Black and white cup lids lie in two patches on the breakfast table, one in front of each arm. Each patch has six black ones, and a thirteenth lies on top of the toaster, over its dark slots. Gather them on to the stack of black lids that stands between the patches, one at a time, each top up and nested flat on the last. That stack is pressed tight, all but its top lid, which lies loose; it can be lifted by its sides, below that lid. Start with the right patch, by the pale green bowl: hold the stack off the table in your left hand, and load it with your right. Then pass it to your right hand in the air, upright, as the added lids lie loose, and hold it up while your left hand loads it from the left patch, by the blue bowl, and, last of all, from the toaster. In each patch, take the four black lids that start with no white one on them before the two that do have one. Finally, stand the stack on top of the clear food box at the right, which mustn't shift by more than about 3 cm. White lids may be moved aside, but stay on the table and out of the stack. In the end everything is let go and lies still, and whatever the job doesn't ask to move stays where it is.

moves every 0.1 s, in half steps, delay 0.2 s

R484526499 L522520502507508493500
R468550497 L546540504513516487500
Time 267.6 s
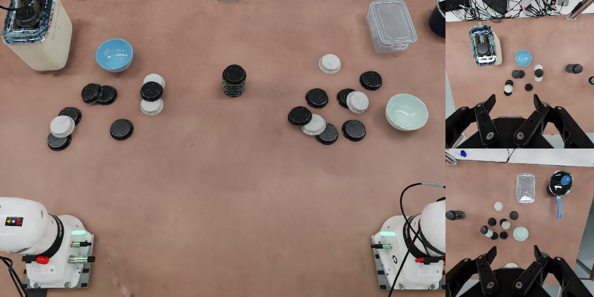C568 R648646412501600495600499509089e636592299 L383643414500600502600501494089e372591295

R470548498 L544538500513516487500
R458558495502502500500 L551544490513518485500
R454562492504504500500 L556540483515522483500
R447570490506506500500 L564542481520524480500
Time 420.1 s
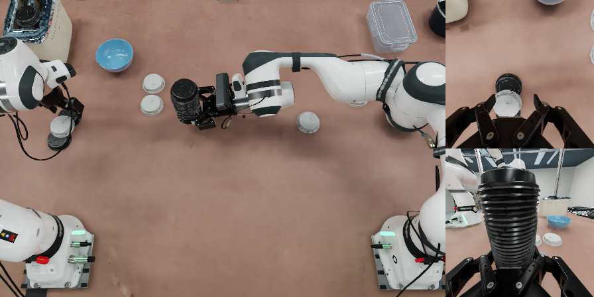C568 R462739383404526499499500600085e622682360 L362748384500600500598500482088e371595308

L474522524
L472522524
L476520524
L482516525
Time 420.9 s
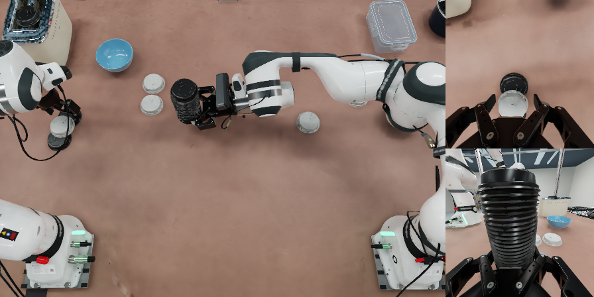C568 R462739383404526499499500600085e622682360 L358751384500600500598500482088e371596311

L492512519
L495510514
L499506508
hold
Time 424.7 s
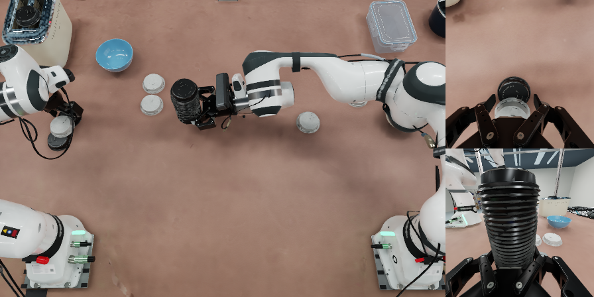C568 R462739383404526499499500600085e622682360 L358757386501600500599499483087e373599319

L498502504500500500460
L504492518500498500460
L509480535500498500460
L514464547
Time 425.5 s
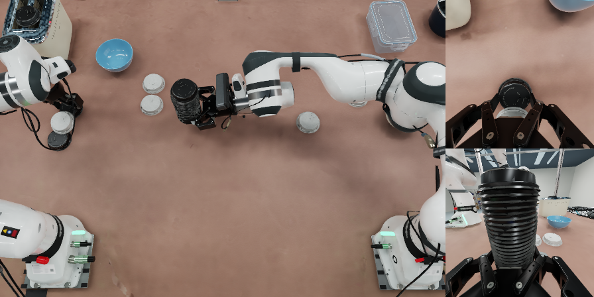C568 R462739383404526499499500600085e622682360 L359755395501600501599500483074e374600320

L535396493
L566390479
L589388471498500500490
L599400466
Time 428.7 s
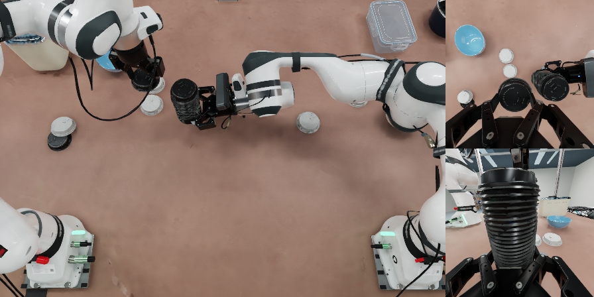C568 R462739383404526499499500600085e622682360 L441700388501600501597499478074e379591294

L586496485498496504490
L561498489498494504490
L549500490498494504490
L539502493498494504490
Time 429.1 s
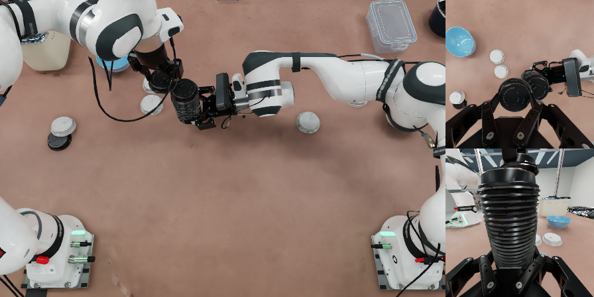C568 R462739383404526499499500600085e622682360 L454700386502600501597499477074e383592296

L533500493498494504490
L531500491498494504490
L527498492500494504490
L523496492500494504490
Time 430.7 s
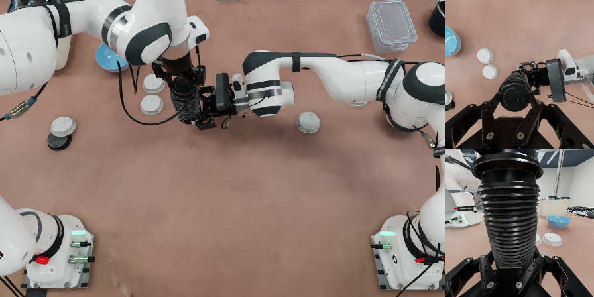C568 R462739383404526499499500600085e622682360 L467704384501600499598499478074e390595302

L492492499
L488494499
L488496499
L490496499
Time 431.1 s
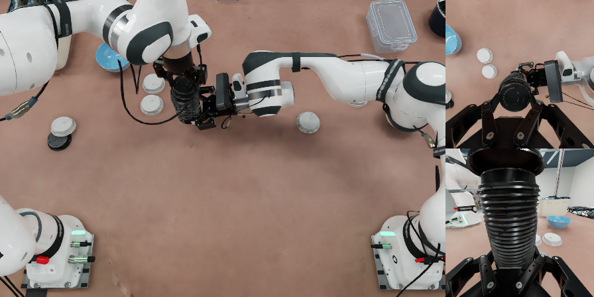C568 R462739383404526499499500600085e622682360 L468704384501600500598499480074e390595302

L492496499
L494496498
L496496498
L498496498
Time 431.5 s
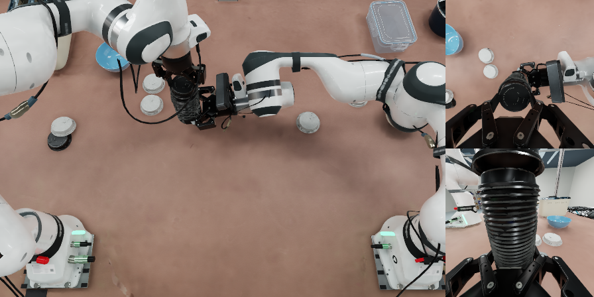C568 R462739383404526499499500600085e622682360 L467703384500600500598500480073e390595302

hold
hold
hold
L498504498
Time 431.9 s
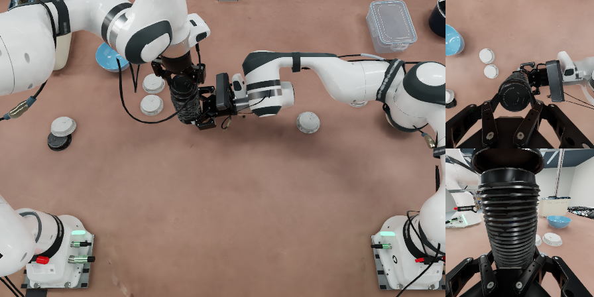C568 R462739383404526499499500600085e622682360 L467703384500600500598500480073e390595302

L498504498
L498504498
L498504498
hold
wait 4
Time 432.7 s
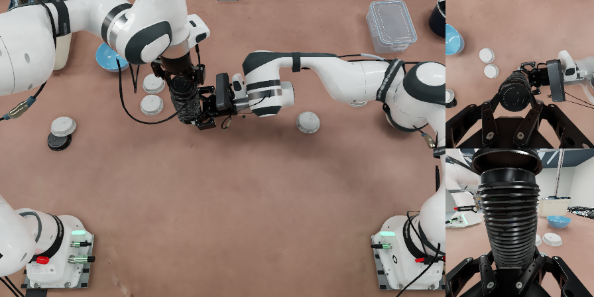C568 R462739383404526499499500600085e622682360 L467703383500600500598500480073e390595302

hold
L500508500
L498518498
L498524498
L500528500
L502522502
L504514504
L506508504
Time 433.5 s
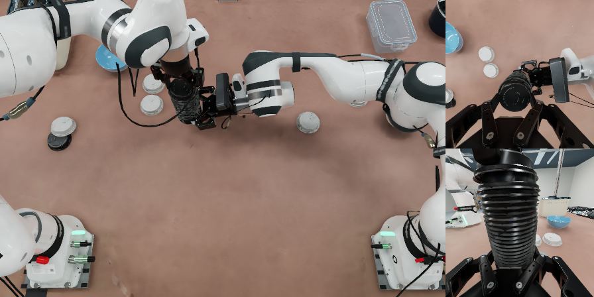C568 R462739383404526499499500600085e622682360 L466706382499600500598500480073e390595302

L507506507
L505506506
L506506504
L504506502
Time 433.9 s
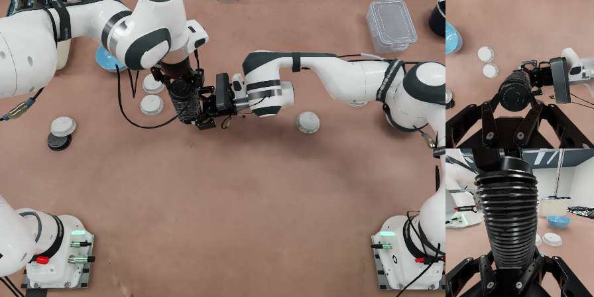C568 R462739383404526499499500600085e622682360 L466707383500600500598500480073e390595302

L504506502
L504504502498500500515
L504502502498500500516
L502482502500500500516
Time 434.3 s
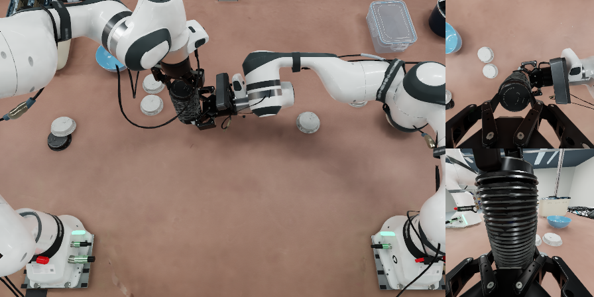C568 R462739383404526499499500600085e622682360 L466707383500600500598500480073e390595302

L502462502500500500509
L494450501
L484444497
L463450491
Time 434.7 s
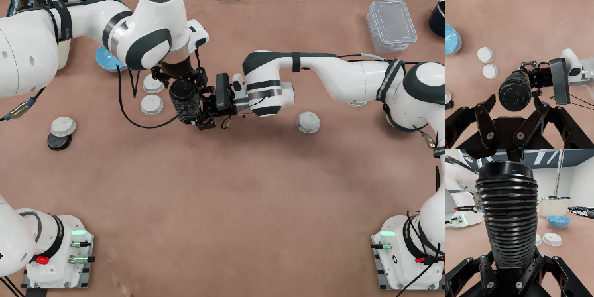C568 R462739383404526499499500600085e622682360 L466707383500600500598500480088e390595302

L443456485
L417468481
L396478475
L382484470498506502500
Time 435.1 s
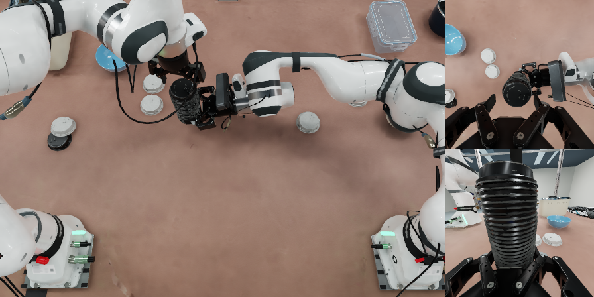C568 R462739383404526499499500600085e622682360 L464702384500600501598500481088e388594300

L400484470498506500500
L402486470498506500500
L402488468500506498500
L394492469500506498500
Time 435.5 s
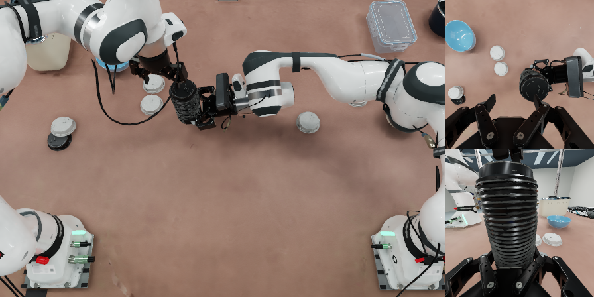C568 R462739383404526499499500600085e622682360 L453701383499600500598501481088e383592296

L416492473500506498500
L414496475502506498500
L412502475502506498500
L402508474502506498500
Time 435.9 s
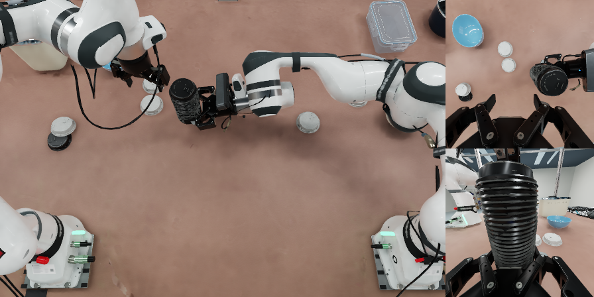C568 R462739383404526499499500600085e622682360 L440702381499600499598501481088e376591290

L422504477502506496500
L420508475502506496500
L416512475502506496500
L406520474502506498500
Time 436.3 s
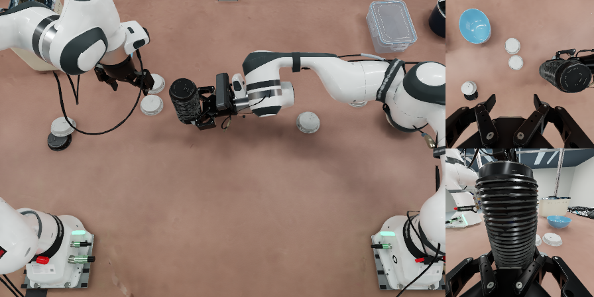C568 R462739383404526499499500600085e622682360 L429704379499600499598501481088e372590286

L424514476502506498500
L422516475502506496500
L420518475502506496500
L410524474502506496500
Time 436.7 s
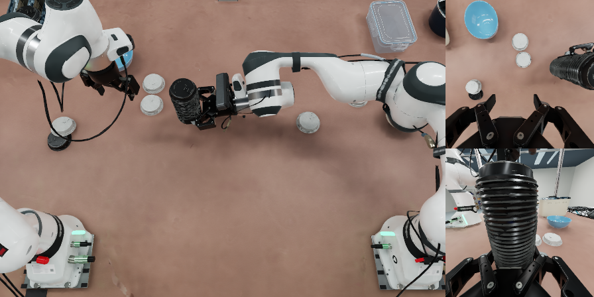C568 R462739383404526499499500600085e622682360 L418708377498600498598501480088e368590283

L424516476502506496500
L424518476502506496500
L422518473504506496500
L412522475504506496500
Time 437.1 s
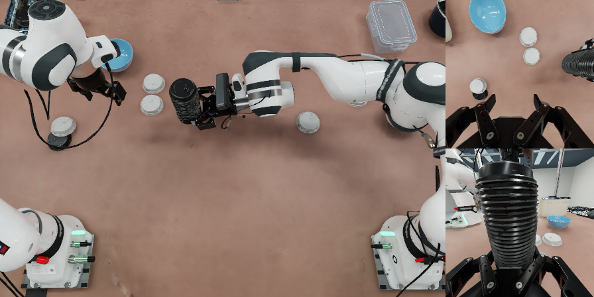C568 R462739383404526499499500600085e622682360 L407713376498600498598501479088e366590281

L428516476504506496500
L426516474502506496500
L424518474502506496500
L414522475502506496500
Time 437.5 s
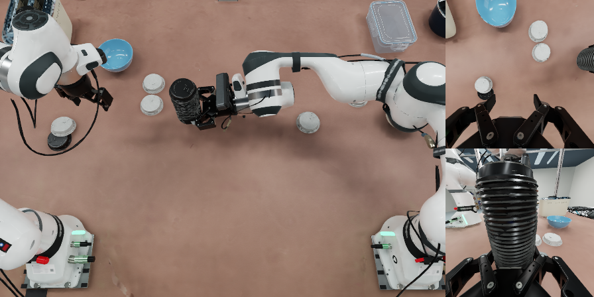C568 R462739383404526499499500600085e622682360 L397718374498600498598501479088e364590279

L430516478504504496500
L428518476504504496500
L428520476504504496500
L418524475502506496500
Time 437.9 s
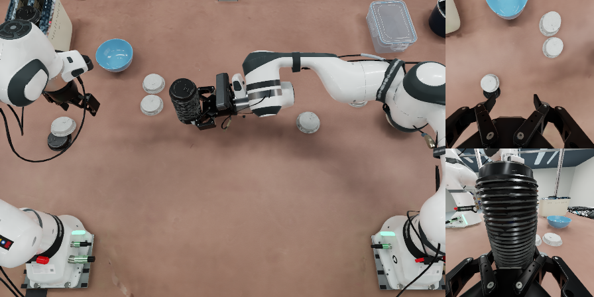C568 R462739383404526499499500600085e622682360 L386723373498600498598501478088e362590278

L434516476502506496500
L432518478502504496500
L428522478502504496500
L418528477502506496500
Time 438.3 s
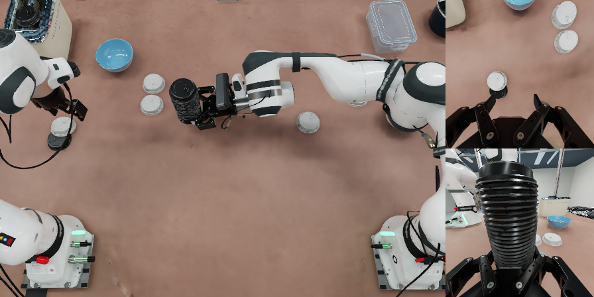C568 R462739383404526499499500600085e622682360 L374728371498600498598501478088e361591277

L433524480502506498500
L433532482
L433542484
L439542487
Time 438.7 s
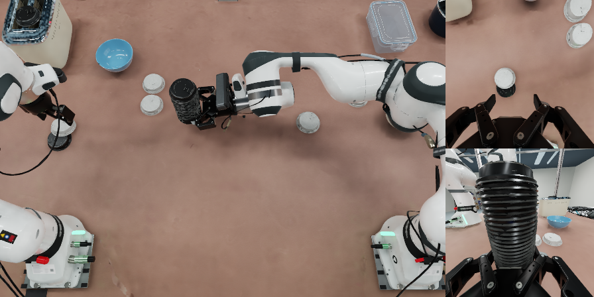C568 R462739383404526499499500600085e622682360 L365731369499600499597500477088e359591277

L443556487
L451560488
L461558489
L471556490
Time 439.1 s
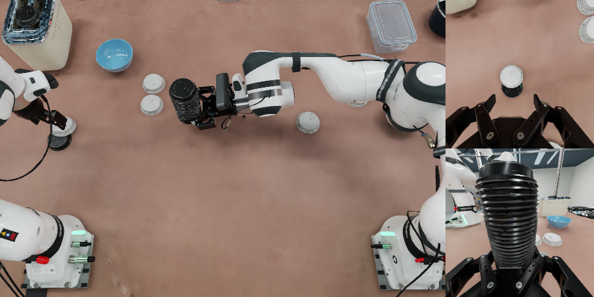C568 R462739383404526499499500600085e622682360 L356737367500600500597500477088e360591281

L483550493
L490544495
L496538496
L500532496
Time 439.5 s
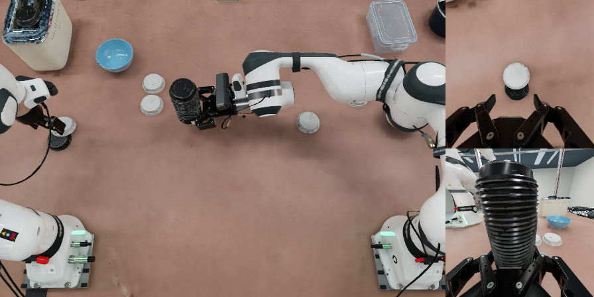C568 R462739383404526499499500600085e622682360 L352744367498600500597502476088e362591290

L500528496
L500524496
L498524496
L498522496
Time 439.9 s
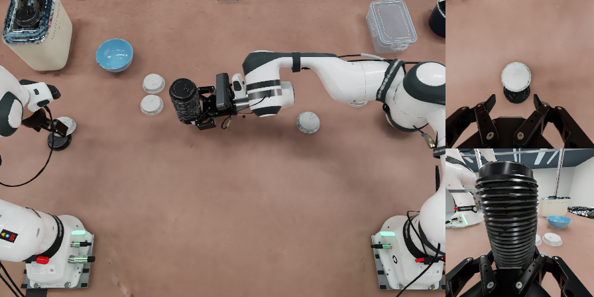C568 R462739383404526499499500600085e622682360 L352749366498600500597502476088e364592296

L498518496
L498512498
L498506498
hold
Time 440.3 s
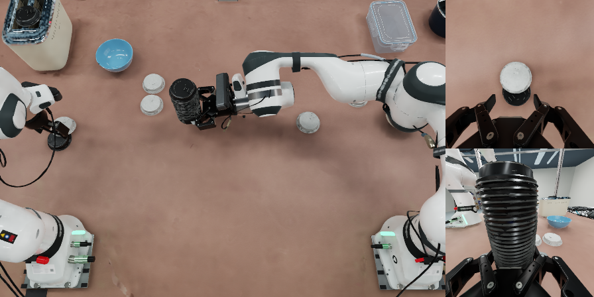C568 R462739383404526499499500600085e622682360 L352751366498600500597501476088e365592300

hold
hold
hold
hold
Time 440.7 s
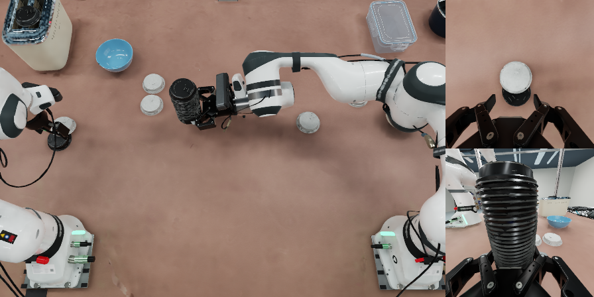C568 R462739383404526499499500600085e622682360 L352752366499600500597501476088e365592300

hold
hold
hold
L500518496
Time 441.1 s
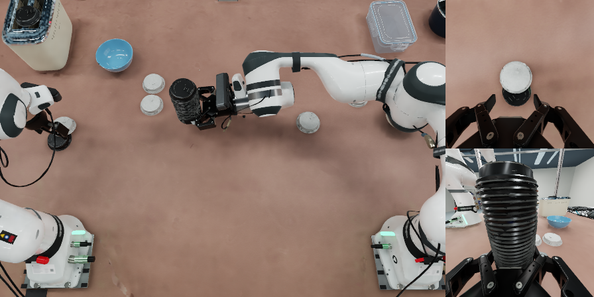C568 R462739383404526499499500600085e622682360 L352752366500600500597500475088e365592300

L501532492
L501542492
L501546492
L505536492
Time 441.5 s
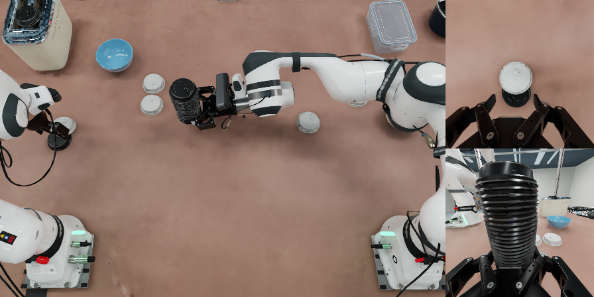C568 R462739383404526499499500600085e622682360 L351753366501600500597499476088e367593303

L504524496
L502510500
L500502504
L501498506
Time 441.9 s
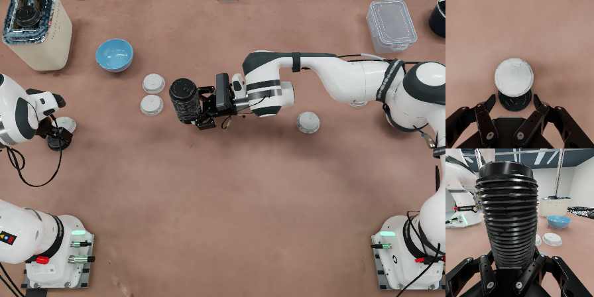C568 R462739383404526499499500600085e622682360 L352759364499600499597501475088e370595309

L501498506
L502498504
hold
L500498500500500498460
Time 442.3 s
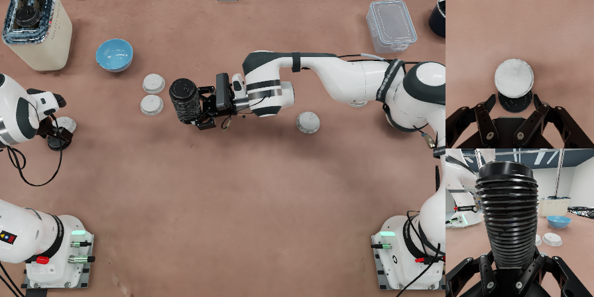C568 R462739383404526499499500600085e622682360 L352759365499600500597501475088e370595310

L500498498500500498460
L502498498500500498460
L502500498500500500460
L498490480500500500460
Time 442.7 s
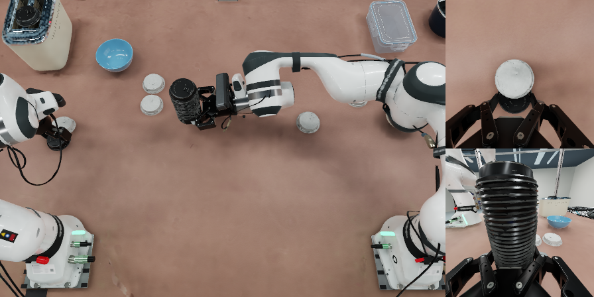C568 R462739383404526499499500600085e622682360 L351759365500600500597500475077e370595310

L493482461500500500460
L491466443
L496452431
L511428437502496494490
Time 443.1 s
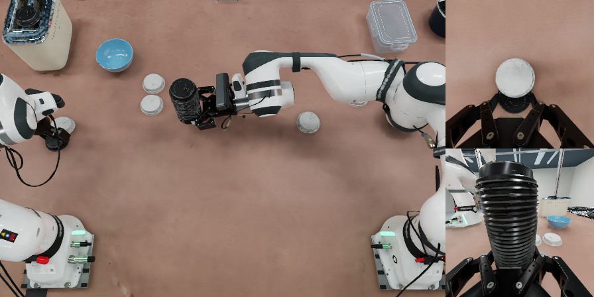C568 R462739383404526499499500600085e622682360 L349759364498600499596502474077e369595308

L522408448505496490490
L533404465505496490490
L538408477507496491490
L561414489506498495490
